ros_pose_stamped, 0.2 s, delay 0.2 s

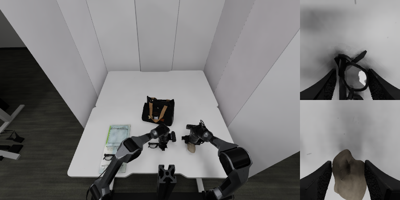R 312 -235 79, 14 -3 -99, -14 -99 1, 51. L 324 -40 15, 0 0 -100, -100 -2 0, 49. Camera -126 27 973, 69 2 -72, 1 -100 -2
right_pose: {position: {x: 0.3115, y: -0.2354, z: 0.0785}, orientation: {x: 0.995, y: -0.071, z: 0.072, w: 0.010}}
right_gripper: {position: 0.0512}
left_pose: {position: {x: 0.3243, y: -0.0398, z: 0.0147}, orientation: {x: 0.713, y: -0.701, z: 0.001, w: 0.001}}
left_gripper: {position: 0.0486}

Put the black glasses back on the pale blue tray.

right_pose: {position: {x: 0.3115, y: -0.2354, z: 0.0784}, orientation: {x: 0.995, y: -0.071, z: 0.072, w: 0.010}}
right_gripper: {position: 0.0407}
left_pose: {position: {x: 0.3204, y: -0.0392, z: 0.0342}, orientation: {x: 0.713, y: -0.701, z: 0.020, w: 0.005}}
left_gripper: {position: 0.0423}
